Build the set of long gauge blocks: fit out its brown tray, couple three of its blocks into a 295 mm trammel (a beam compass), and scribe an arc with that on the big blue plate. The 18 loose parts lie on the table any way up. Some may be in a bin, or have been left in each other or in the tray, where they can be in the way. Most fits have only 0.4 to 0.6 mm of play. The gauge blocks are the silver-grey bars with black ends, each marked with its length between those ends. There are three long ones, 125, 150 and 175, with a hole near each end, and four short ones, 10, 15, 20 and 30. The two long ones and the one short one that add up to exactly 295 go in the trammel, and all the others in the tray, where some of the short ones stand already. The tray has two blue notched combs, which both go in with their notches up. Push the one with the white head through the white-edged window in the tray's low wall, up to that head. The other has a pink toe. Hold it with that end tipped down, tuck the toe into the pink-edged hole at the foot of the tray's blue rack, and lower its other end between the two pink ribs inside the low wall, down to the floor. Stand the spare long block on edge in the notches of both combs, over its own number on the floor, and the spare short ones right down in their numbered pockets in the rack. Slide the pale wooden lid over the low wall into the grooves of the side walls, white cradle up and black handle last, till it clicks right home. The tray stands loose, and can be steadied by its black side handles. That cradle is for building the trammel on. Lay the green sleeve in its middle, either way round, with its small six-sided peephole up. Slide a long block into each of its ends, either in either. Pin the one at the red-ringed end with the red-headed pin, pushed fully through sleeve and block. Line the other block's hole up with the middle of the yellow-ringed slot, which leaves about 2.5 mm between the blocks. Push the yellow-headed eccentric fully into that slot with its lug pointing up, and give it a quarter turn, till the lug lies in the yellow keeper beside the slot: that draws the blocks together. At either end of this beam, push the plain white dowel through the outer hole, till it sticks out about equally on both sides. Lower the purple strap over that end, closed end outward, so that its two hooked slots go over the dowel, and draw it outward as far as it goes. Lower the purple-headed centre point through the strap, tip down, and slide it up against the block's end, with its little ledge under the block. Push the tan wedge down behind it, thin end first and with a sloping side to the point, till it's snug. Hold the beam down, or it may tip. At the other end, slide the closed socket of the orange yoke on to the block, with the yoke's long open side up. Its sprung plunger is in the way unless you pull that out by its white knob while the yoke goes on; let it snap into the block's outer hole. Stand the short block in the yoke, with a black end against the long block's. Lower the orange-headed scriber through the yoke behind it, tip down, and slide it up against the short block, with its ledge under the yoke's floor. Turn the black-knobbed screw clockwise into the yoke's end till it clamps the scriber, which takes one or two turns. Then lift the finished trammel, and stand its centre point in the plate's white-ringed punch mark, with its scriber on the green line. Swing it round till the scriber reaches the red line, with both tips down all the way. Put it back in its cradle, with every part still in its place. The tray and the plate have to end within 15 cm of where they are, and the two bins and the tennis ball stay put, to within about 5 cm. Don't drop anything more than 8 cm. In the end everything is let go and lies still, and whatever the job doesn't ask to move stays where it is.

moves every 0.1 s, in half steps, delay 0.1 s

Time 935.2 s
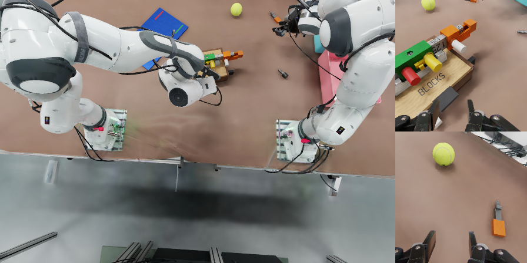C577 R619741456457571556570488570047e616609345 L522726362536574556584500446040e414599319

R558530571509508515500
R548528561507506514500
R537526556507506514500
R531522552505506514500
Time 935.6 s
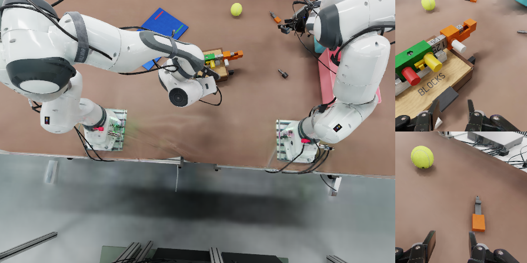C577 R629744463454565561575492565047e617615353 L522726362536574556584500446040e414599319

R531522548505506514500
R529520544505506512500
R526520540505504512500
R524518537505504510500
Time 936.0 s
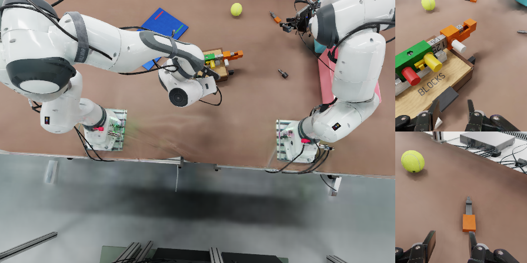C577 R632746467453562563578496562047e618618357 L522726362536574556584500446040e414599319

R522518535505502510500
R522516535505502510500
R520516533504502508500
R518514531502502506500e500532528
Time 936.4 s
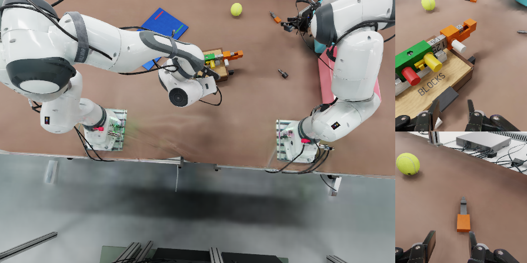C577 R634747469452559564579498561047e619620359 L522726362536574556584500446040e414599319

R514514527e497528522
R509512523
R509510521
R511508519
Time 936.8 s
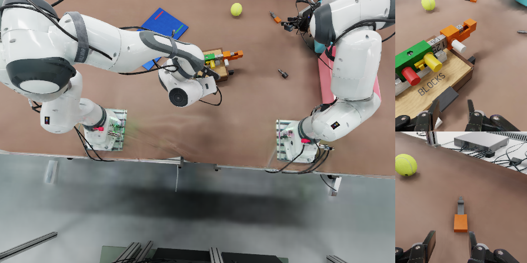C577 R635747470451559565580500560047e619621361 L522726362536574556584500446040e414599319

R511508519
R511508517
R511508513
R506506508
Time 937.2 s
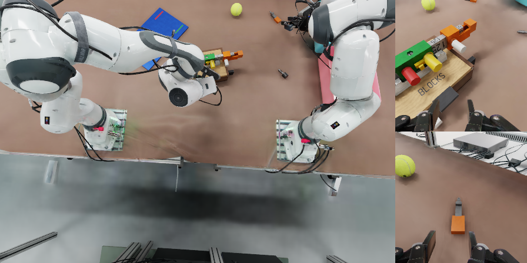C577 R636748472451558565580500561047e619623362 L522726362536574556584500446040e414599319

R502502504
hold
R498494498
R498494496
